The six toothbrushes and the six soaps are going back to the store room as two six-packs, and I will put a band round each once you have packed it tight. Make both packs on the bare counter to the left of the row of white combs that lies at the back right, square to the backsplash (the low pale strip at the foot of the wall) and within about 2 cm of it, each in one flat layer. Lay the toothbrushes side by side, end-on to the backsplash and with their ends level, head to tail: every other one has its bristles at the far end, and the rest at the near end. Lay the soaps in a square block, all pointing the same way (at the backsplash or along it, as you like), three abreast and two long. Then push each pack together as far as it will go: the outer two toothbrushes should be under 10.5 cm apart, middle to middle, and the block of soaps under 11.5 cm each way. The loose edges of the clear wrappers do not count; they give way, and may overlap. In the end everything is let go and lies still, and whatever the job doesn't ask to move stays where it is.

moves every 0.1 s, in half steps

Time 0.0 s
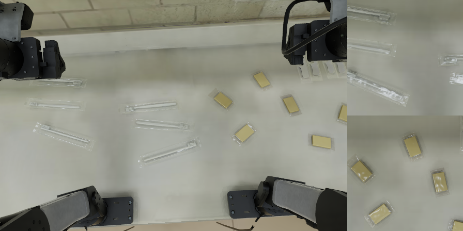C567 R571596322499590545600500503094 L434597316498590544600499505094

R502516507502496501468 L489516505500488500460
R505534514503494500468 L481532509502478501460
R507554520506490502484 L469548515503464500474
R508554526512486501500 L459548519509454502493
R509548532519484501500 L452542524514446505500
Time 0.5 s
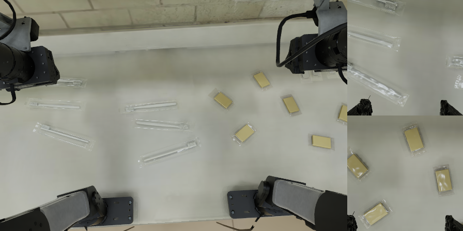C567 R573608324497591540600501506063 L431608317494592538598499519049

R506544539523482499500 L448540526517442507500
R506546542523482499500 L444540529517440507500
R507546545523480499500 L444540529518440506500
R508546543524480501500 L443540530517440507500
R508546543524480501500 L442544532517440507500
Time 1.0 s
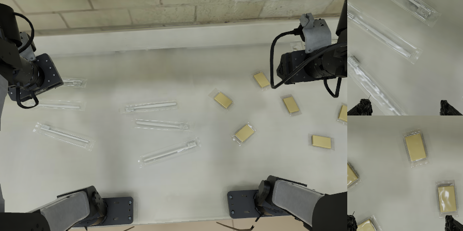C567 R575623328492589544599501515063 L423621320479591536587500550049

R507546545523480502500 L440548531514438508500
R507544548523480502500 L439556529512438507500
R509548549522480501500 L439558529511438508500
R508558546519480501500 L438558527511438508500
R508562546518480503500 L438556527511438508500
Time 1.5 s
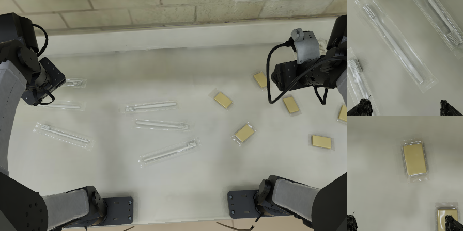C567 R577636333487586549597501524063 L415634324466590528565501576049

R508560546518480503500 L438558524511438508500
R508558546520480503500 L437558521508438509500
R507554545520480503500 L441556519508440509500
R504534535518484503500 L453538513507454508500
R504526535516486502500 L457528511507458510500
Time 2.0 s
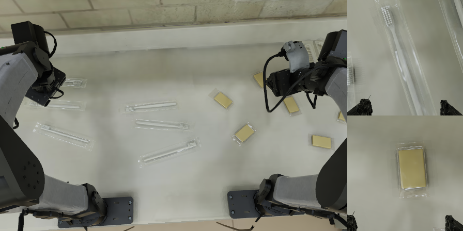C567 R579649339482583552595501532063 L408646328457589517539501592049

R502524531515488503500 L458522509507462510500
R501530526512488504500 L460524510506464509500
R501530518509490504500 L461520509504468508500
R501524516509490504500 L466510510504472508500
R501516516509490504500 L469502512506476509500
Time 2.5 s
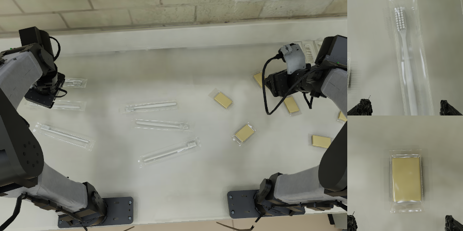C567 R580654342479581555593500536063 L404654328454588510523502597049

R499516514508492503500 L469496515506478509500
R497516510506492505500 L471498513506480509500
R497518508506492505500 L470498510504480508500
R497518508504492505500 L471500509503480510500
R496514505504494505500 L474496508501484508500
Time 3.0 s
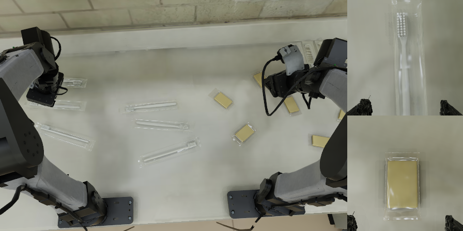C567 R580657344478580555592499538063 L402656329452588507515500599049

R496508505504494505500 L478492506501488508500
R496502502505496504500 L479488505501492508500
R496502502504496505500 L480486503501494508500
R496504499502496504500 L482486504500494507500
R496502499502496504500 L483486503500494507500
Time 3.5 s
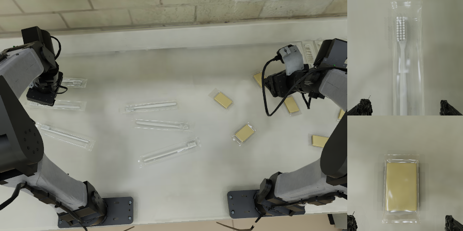C567 R580657344477580556592499539063 L401656330451587506513500599049

R496504499 L484490501501494506500
R496504499 L491496496
R497504498 L496502495
L501502496
hold
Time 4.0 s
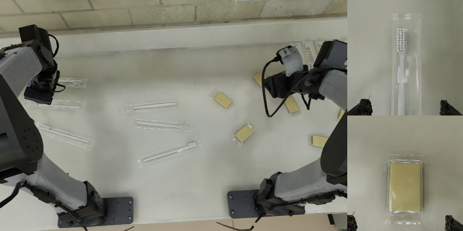C567 R580658344475579556591500540063 L399655330449586506510499600049

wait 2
L508518496498502493500
L515536493497502488500
R498520513 L523554489497502480500
R494538525500502500500 L528566486498502476500
R492538524 L526556485498502479500
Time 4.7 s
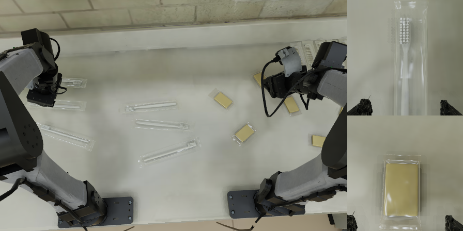C567 R580662345475579556591500541063 L400659329453588504510501600049

R491536526 L520556490499502484500
R493528530 L512554497501502488500
R494528532 L510556497502502491500
R497524525500506500500 L509550494502502491500
R499518519501506498500 L511544495502502491500
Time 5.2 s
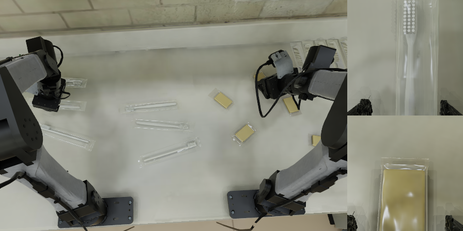C567 R578668349474579556591501542063 L400666329455589503509501600049

R501514516501506498500 L510540497502504491500
R501518513500506497500 L510540497500504493500
R498518509498506499500 L512538494500504493500
R498520506498506499500 L513538492500504493500
R499518504498506499500 L513536492500504493500
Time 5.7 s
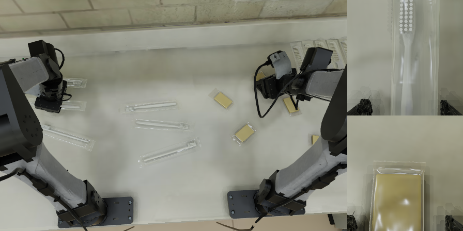C567 R578671350474578557591500541063 L400669329455589504509500600049

R499520504497506498500 L513538492499504492500
R498514503497506498500 L513534492499504492500
R498514499496506499500 L513528492499504492500
R498516496494506498500 L514524491499504492500
R498516496494506498500 L513522489498504493500
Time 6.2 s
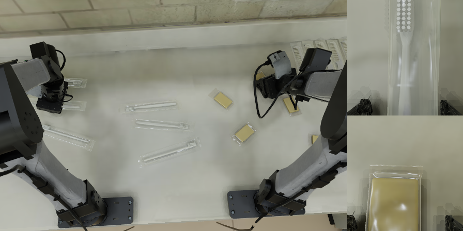C567 R579671351474577559591499541063 L400671330456589504509500600049

R498516496493504500500 L513522489498504493500
R498516496493504500500 L514522488498504493500
R498516493491504498500 L513520489498504493500
R498514493491504498500 L512520491498504493500
R498514493493502500500 L512518491498504493500
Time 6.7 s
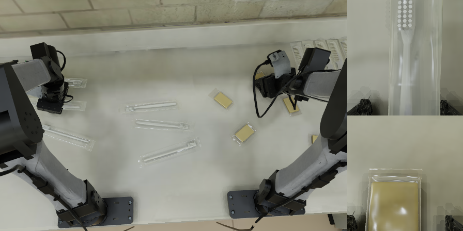C567 R578671352475576559592499540063 L400672329456590504509500600049

R499514492493502500500 L512518491498504493500
R499514492493502500500 L512520491498504493500
R499514492494500498500 L512520491498504493500
R499512492494500498500 L512518491498504493500
R499512492494500498500 L512518491498504493500
R499512492494500498500 L512518491498504493500
R499512492494500498500 L512518491498504493500
R500506490494500498500 L512508491498504493500
R500498490494500498500 L512498491498502493500
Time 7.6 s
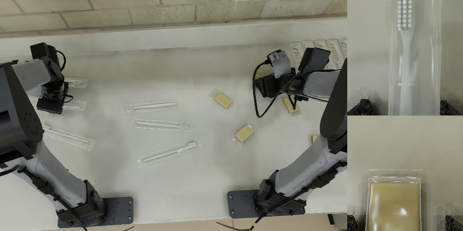C567 R578671352475576559592500539063 L400672329456590504509500600049

R500498490494500498460 L512498491499502494460
R500498490494500498460 L512498491499502494460
R507498490494502495460 L512498494500502493471
R509498492495502496468 L512498494499504494484
R509498492495502496468 L511498495502504494484
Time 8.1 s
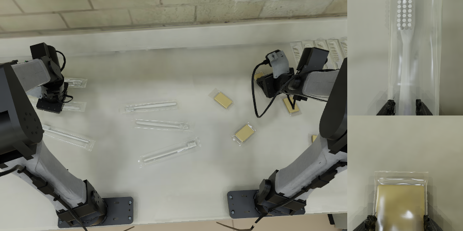C567 R577671352474577559592501540034 L400672329456590504509500600017

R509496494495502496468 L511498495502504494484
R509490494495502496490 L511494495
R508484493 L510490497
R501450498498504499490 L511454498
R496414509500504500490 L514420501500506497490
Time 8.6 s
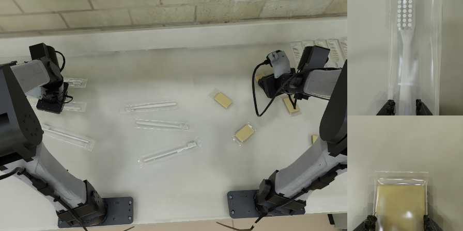C567 R578670349477581554593501538034 L401671328458591504510500600017

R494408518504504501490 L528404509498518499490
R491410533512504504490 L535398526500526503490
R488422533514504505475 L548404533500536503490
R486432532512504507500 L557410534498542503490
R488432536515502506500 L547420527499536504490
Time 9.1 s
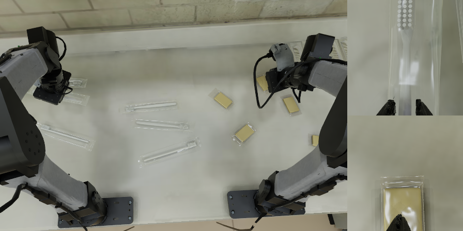C567 R578663349481584550594501534000 L409657332461592511526499597017

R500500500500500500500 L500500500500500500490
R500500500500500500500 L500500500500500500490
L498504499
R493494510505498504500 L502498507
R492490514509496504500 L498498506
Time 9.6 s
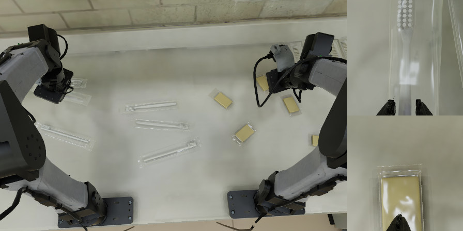C567 R579664347484587547595500532000 L411656332463592512529500596017

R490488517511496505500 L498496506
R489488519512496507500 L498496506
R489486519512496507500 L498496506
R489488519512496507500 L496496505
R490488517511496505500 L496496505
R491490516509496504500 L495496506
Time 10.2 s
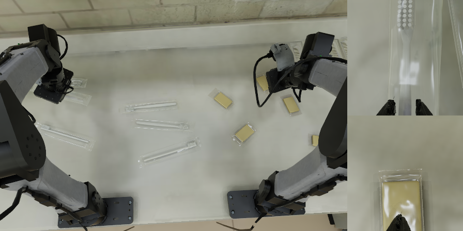C567 R579664348482586548594501533000 L411656332463592512529499596017

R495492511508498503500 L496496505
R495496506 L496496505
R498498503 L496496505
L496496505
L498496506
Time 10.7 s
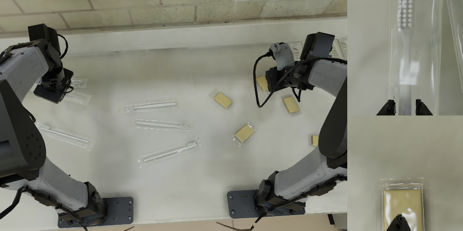C567 R578663349481584550594501534000 L410656332462592512529500596017

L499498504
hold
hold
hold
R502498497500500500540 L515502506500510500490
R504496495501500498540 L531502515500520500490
